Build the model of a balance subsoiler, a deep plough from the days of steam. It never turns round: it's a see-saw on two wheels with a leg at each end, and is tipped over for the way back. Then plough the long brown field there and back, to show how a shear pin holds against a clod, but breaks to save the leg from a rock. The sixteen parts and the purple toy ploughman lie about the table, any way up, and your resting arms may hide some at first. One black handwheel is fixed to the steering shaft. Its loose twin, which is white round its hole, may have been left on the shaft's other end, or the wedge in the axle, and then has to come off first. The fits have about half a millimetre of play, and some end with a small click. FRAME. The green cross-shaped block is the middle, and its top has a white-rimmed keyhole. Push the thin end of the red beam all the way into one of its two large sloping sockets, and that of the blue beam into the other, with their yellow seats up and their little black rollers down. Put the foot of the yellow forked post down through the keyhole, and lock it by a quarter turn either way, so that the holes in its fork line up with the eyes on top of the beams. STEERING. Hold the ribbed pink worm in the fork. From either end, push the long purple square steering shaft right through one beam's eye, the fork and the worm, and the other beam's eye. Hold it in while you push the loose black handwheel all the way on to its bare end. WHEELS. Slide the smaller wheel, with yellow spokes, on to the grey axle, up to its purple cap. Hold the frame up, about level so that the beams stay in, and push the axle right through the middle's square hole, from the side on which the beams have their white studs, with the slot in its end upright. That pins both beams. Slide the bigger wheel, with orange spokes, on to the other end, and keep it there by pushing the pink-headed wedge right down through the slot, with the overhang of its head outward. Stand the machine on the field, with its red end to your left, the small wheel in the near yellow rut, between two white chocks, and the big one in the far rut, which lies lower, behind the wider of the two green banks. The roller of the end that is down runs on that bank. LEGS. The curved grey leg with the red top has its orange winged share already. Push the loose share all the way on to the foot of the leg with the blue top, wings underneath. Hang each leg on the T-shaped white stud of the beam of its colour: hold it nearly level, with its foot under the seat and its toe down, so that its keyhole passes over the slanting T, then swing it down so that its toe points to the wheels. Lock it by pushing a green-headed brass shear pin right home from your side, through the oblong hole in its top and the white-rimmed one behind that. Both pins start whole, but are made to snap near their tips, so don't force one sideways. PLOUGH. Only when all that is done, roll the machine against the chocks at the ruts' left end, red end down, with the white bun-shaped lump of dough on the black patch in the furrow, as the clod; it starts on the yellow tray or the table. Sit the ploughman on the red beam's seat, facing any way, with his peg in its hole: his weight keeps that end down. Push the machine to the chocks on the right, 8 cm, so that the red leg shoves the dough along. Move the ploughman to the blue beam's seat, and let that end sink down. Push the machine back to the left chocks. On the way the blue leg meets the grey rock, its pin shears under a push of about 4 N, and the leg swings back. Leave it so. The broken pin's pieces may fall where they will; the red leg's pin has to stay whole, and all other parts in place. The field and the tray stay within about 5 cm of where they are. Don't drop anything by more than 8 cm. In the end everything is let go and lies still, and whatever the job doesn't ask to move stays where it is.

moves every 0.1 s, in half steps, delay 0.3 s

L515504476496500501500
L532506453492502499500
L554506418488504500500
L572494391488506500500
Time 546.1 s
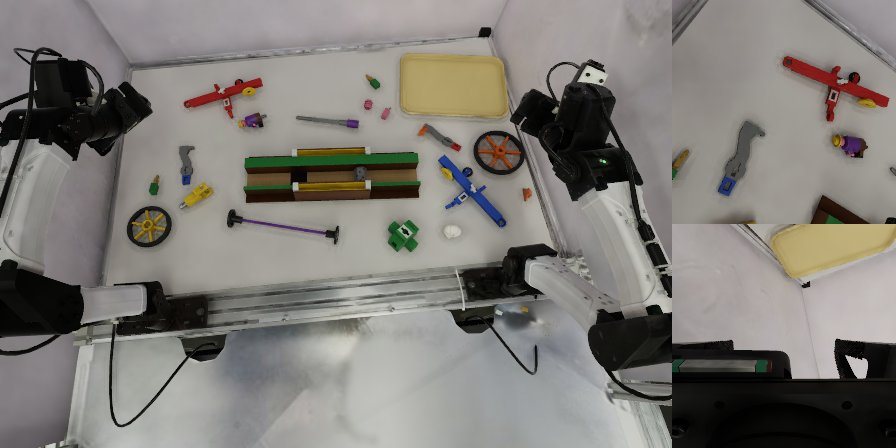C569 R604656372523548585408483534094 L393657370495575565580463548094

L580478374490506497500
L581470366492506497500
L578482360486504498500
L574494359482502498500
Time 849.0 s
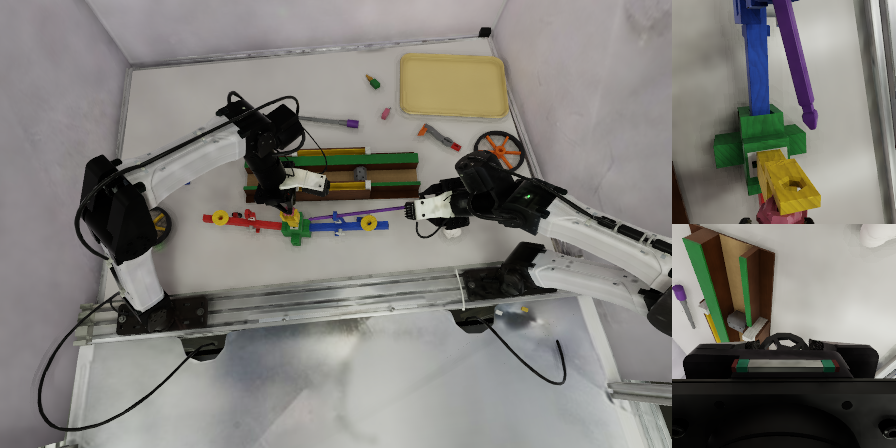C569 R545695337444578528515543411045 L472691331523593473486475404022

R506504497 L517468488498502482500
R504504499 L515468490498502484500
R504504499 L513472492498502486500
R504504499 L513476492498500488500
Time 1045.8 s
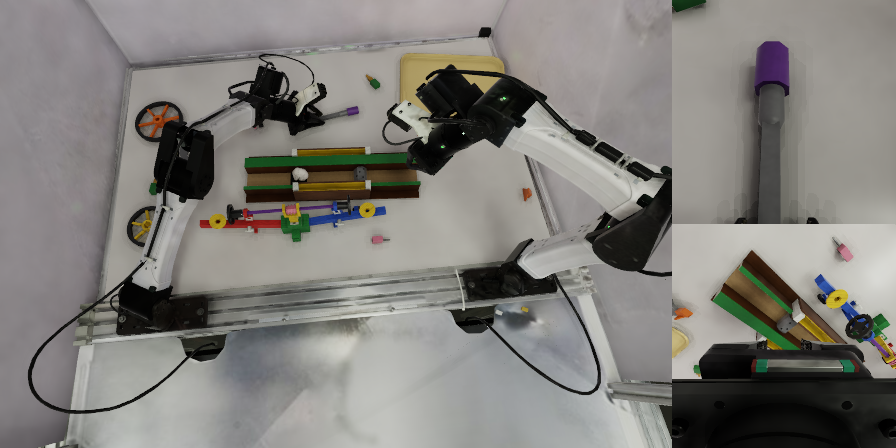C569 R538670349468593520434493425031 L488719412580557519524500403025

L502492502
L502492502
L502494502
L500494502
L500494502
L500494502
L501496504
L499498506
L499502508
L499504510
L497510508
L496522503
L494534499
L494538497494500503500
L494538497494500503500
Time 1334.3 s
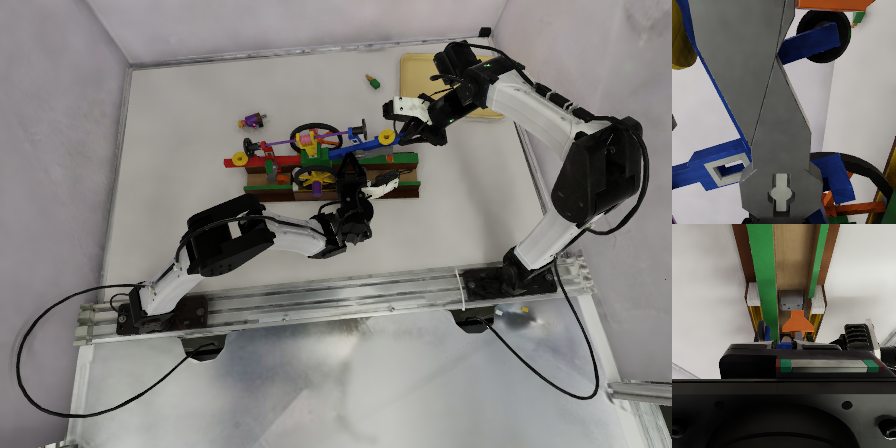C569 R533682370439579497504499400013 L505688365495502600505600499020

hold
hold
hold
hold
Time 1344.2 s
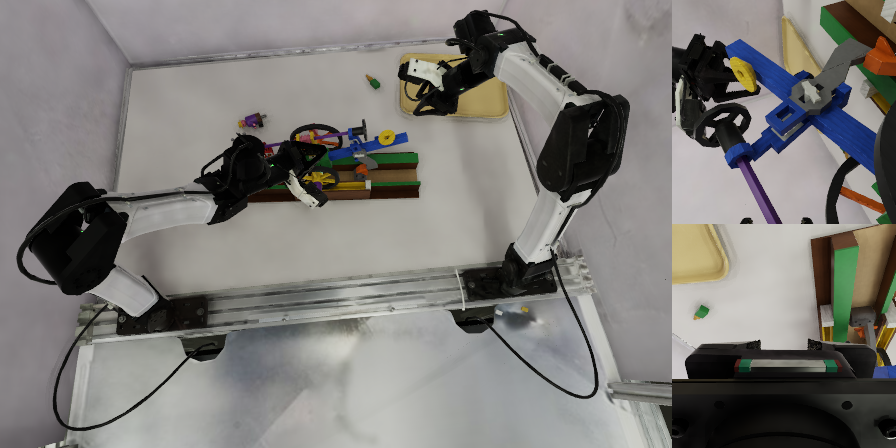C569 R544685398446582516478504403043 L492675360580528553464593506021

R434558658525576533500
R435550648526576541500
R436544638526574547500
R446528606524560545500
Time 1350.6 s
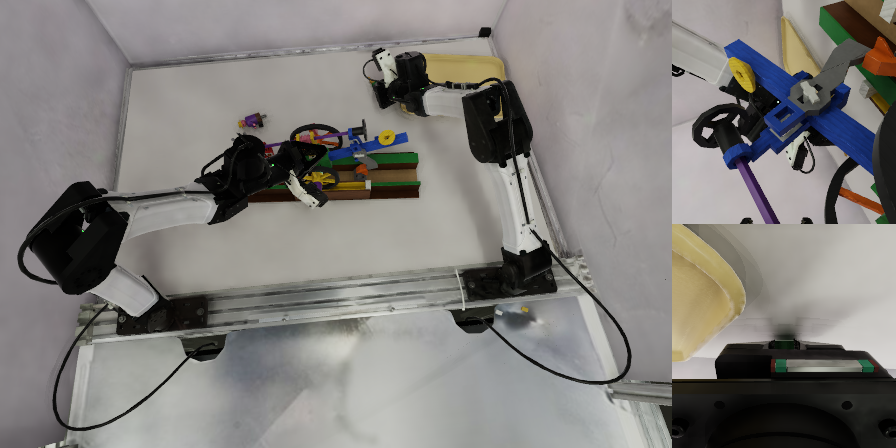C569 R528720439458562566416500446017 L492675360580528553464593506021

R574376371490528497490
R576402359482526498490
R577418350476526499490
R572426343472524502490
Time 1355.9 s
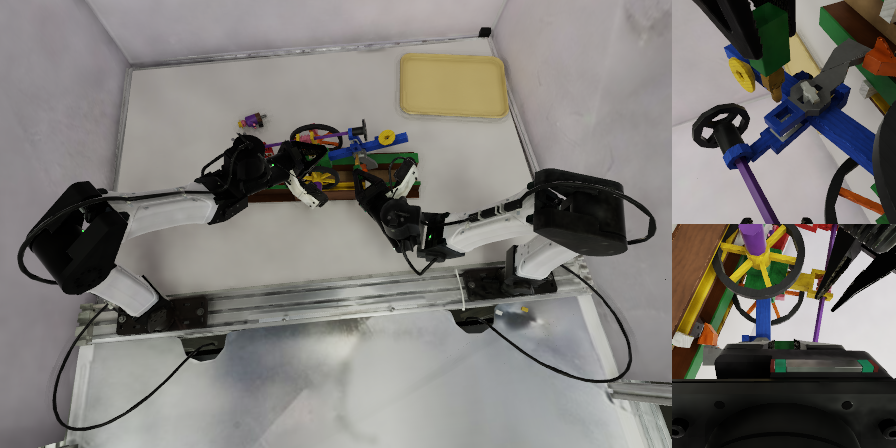C569 R508682350454517587463407498017 L492675360580528553464593506021

R499512504498494498490
R498508500500494500490
R498506498
R497506494
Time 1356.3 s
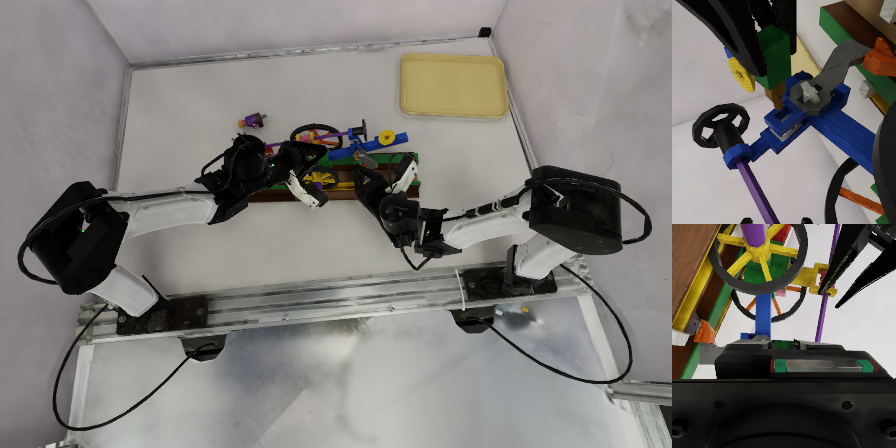C569 R508683353455517588462408499017 L492675360580528553464593506021

R497506494
R497506496
R497506496
R499506496
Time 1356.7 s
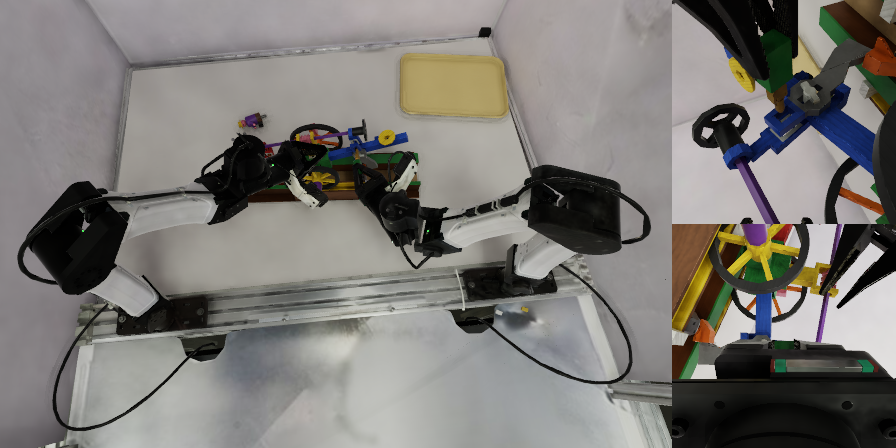C569 R508683353454517587461408498017 L492675360580528553464593506021

R501506496
R504506497
R504506499
hold
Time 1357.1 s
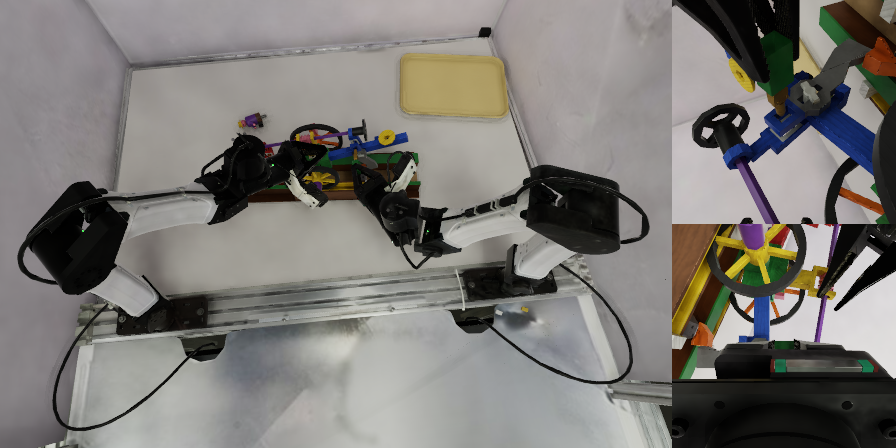C569 R507683353453517587462407497017 L492675360580528553464593506021

hold
hold
R503500504
R503502508
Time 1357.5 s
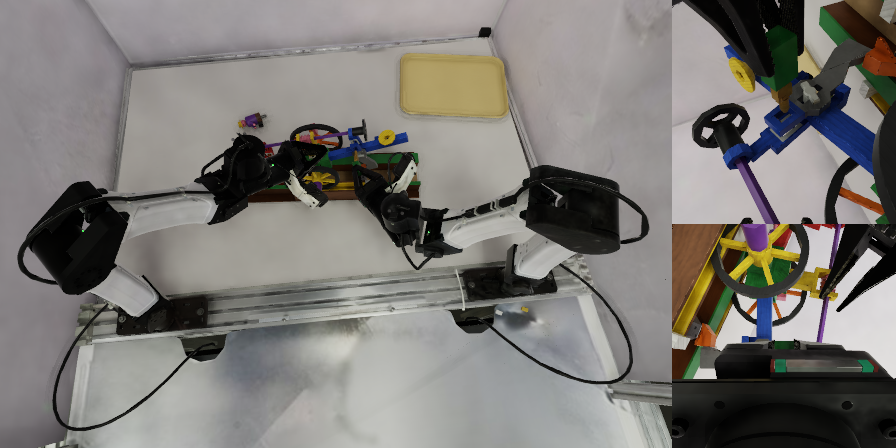C569 R508683352452517586462407497017 L492675360580528553464593506021

R504502512
R502502514
R498500514
R498500514
R498498516
R496498519
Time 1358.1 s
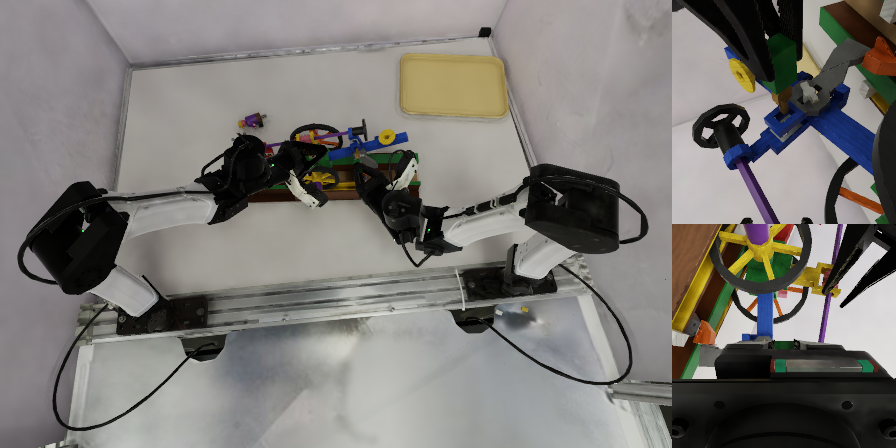C569 R508684354453517586462407498017 L492675360580528553464593506021

R496498515
R495496511
R494492503
R492490501
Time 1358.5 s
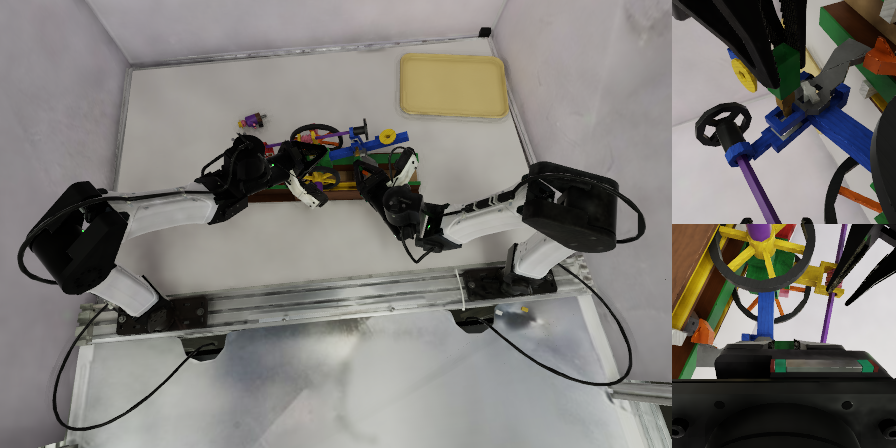C569 R509684356452518586462408498017 L492675360580528553464593506021

R492490501
R492490501
R492490501
R492490501
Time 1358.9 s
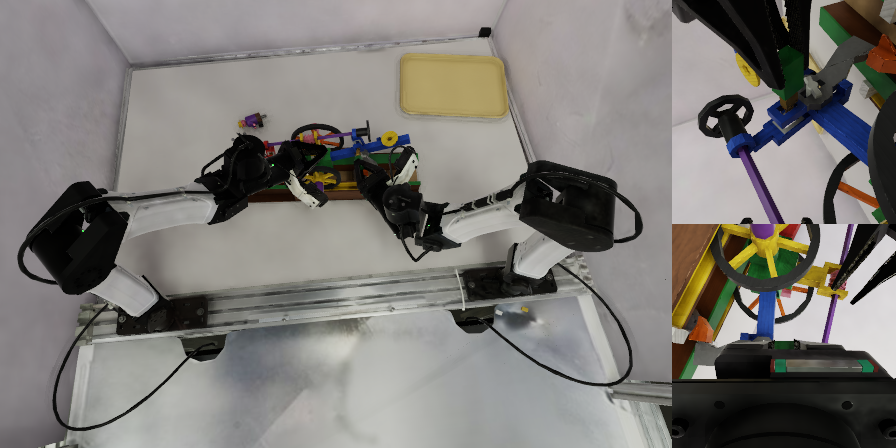C569 R509685357453518586461408498017 L492675360580528553464593506021

R494492503
R498496502
hold
hold
hold
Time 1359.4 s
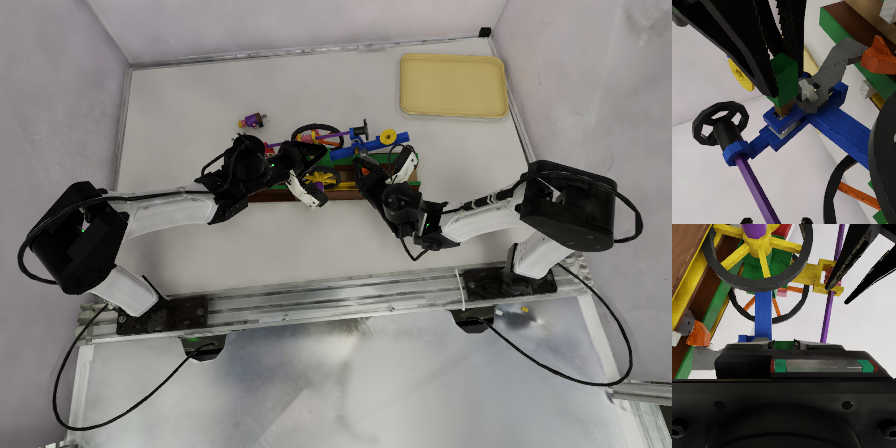C569 R508683357453517586462407498017 L492675360580528553464593506021

R500502502
R499502506
R499502508
R499500510
R499502510
R499502510
R499502508
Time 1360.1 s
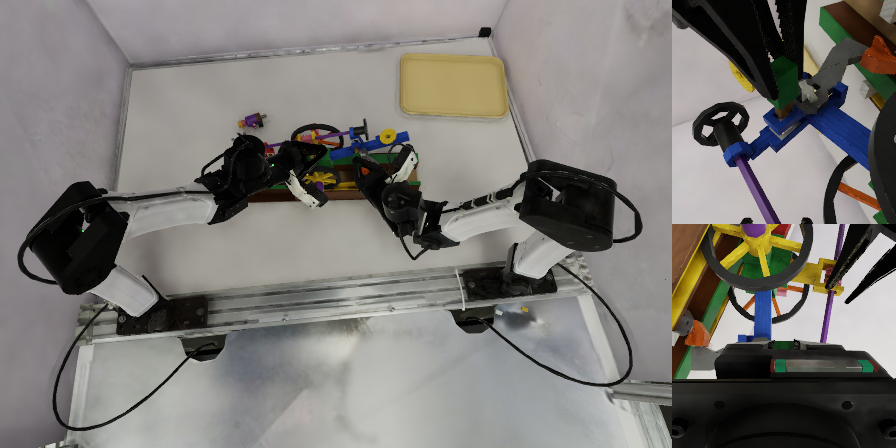C569 R508683358453517586462407498017 L492675360580528553464593506021

R501504506
R501504504
R500504502
R500504502
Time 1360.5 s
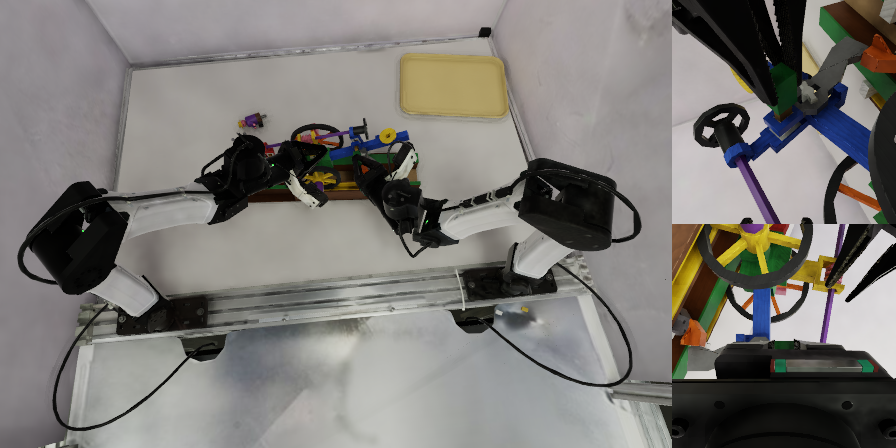C569 R508683359453517586462407498017 L492675360580528553464593506021

R500504502
hold
hold
hold
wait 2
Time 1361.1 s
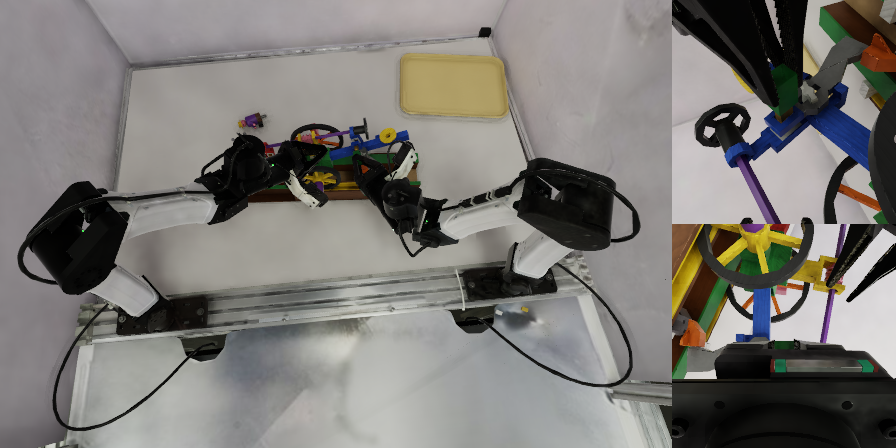C569 R508683359453517586462407498017 L492675360580528553464593506021

hold
R502500502502504500490
R503500504502508500490
R503500504504508499490
R505500505504508499490
R503498504502504500490
R501496504
R498494502
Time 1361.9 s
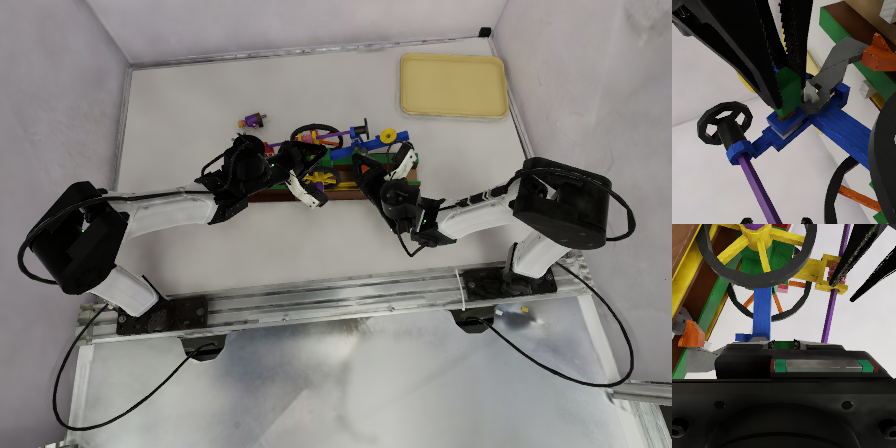C569 R508684360454517587462408498017 L492675360580528553464593506021

R500496500
R500496500
hold
hold
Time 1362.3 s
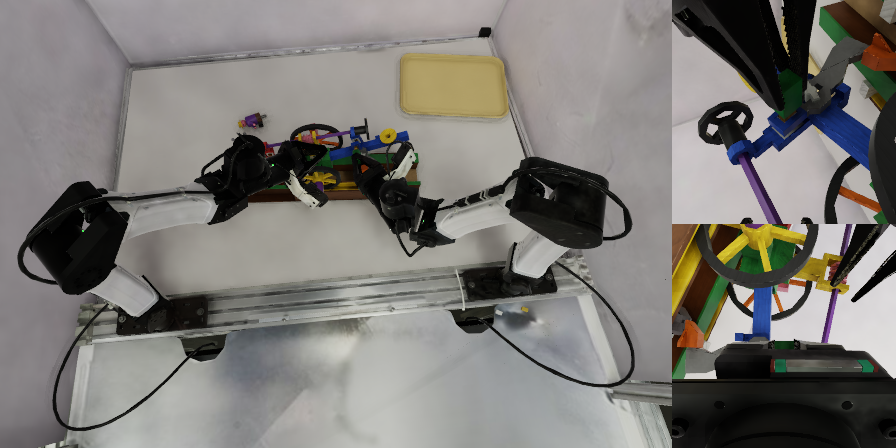C569 R507684360455516588462408497017 L492675360580528553464593506021

hold
R500496500500498500490
R500496502498494500490
R501496506498496500490
R503496508500498500490
R503496508
R501496504
R500496502
R500496502
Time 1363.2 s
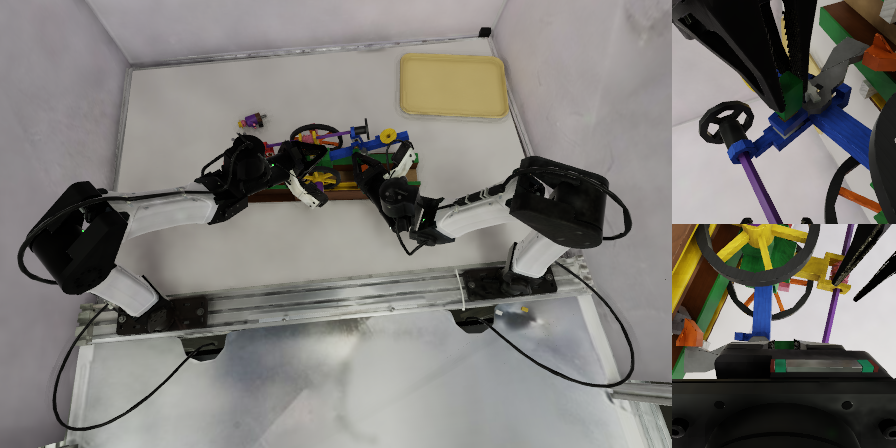C569 R508684361454517587461408498017 L492675360580528553464593506021

R500496502
R500496502
R500496500
R500496500
R502496500
R500496500
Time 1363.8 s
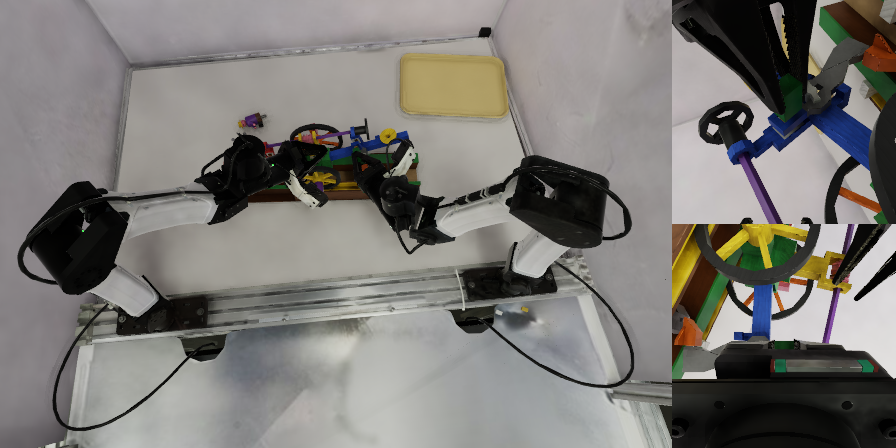C569 R508684362454517587461408497017 L492675360580528553464593506021

R500496498
R500496498
R502496498
R502496498
R500496498
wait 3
R503498504500500502490
R501500506
R501500508
R501500510
R501500508
R501500506
R501500504
